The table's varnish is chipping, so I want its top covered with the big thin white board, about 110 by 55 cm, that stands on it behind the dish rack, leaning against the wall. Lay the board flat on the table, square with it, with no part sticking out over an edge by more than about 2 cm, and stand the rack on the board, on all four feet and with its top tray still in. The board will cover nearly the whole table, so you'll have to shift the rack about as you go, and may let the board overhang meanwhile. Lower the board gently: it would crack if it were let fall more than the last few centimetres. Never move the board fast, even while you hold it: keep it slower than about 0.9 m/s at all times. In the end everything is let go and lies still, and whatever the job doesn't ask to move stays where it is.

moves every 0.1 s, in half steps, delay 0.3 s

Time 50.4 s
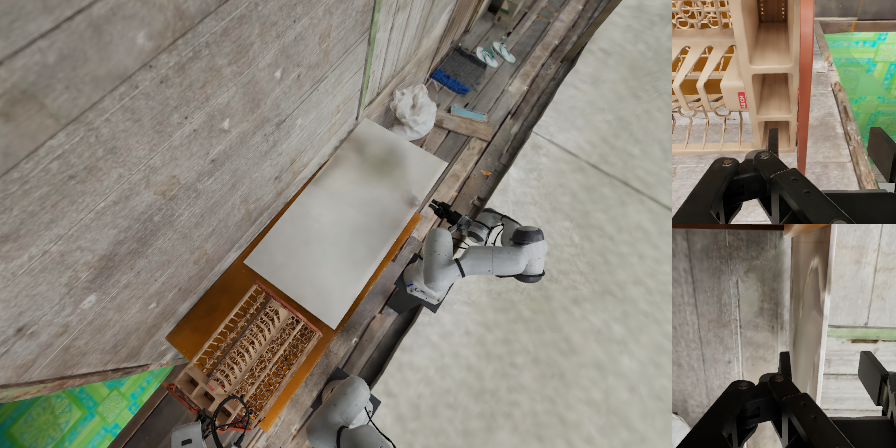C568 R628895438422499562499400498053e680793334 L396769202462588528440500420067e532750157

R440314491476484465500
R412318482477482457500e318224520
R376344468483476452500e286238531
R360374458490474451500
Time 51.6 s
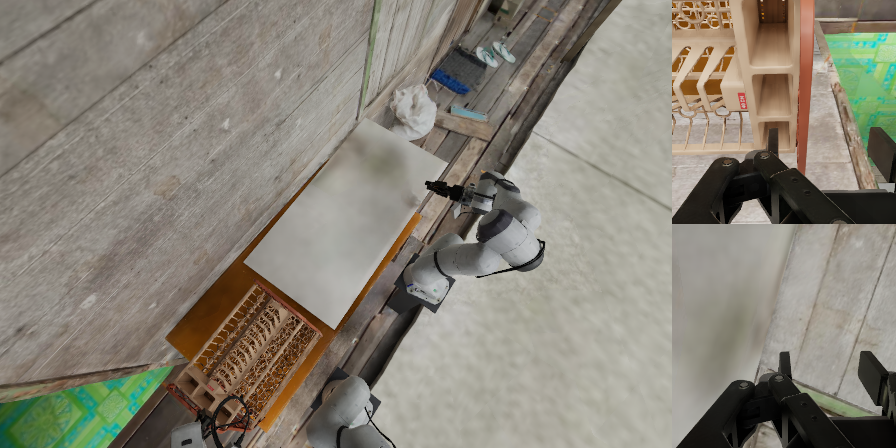C568 R605842436417532545460409491055e632736327 L396769202463589527441500420067e532750157

R318314454531466456500e486570313
R326336432527468461500
R337370418520470468500
R346404404512472471500
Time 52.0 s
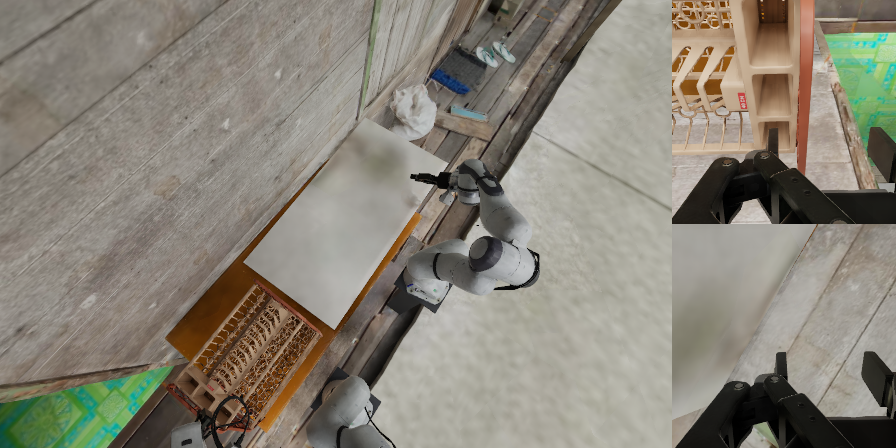C568 R584823436419548535442423473058e625737309 L396769202463589527441500420067e532750157

R351424398508472472500
R354436385505474472505
R353438372502474475505
R355442355499474477506
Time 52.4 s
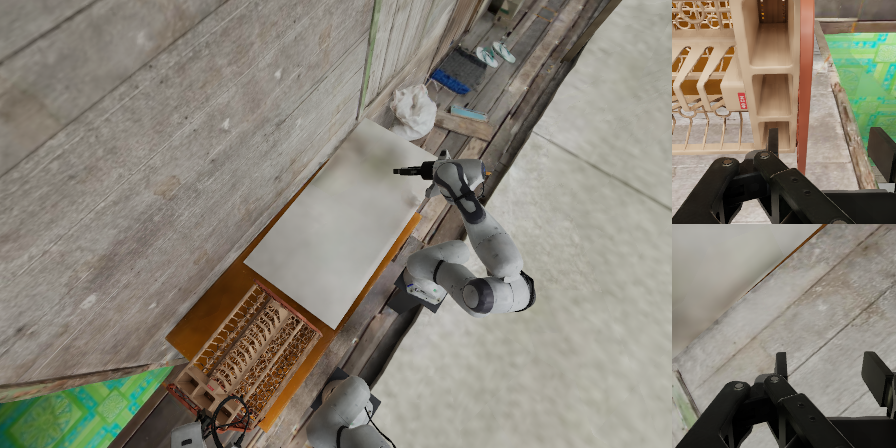C568 R562798428427559534432443453058e622747288 L396769202463589527441500420067e532750157

R360444343498474478500
R368452331496476480500
R375460323495478481500
R382470317491480484500
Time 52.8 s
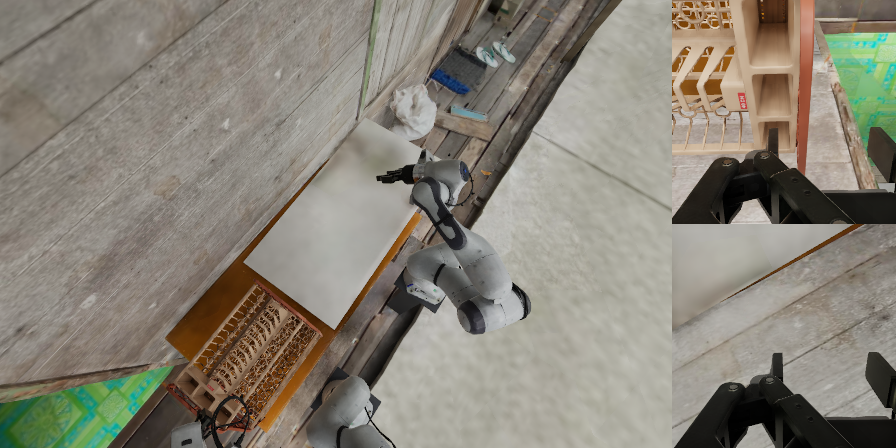C568 R543787414435568534429460442063e620755278 L396769202463589527441500420067e532750157

R390476313491480484500e553542489
R396478311491482484500e551530499
R399480311490482482500
R400478310490482482500
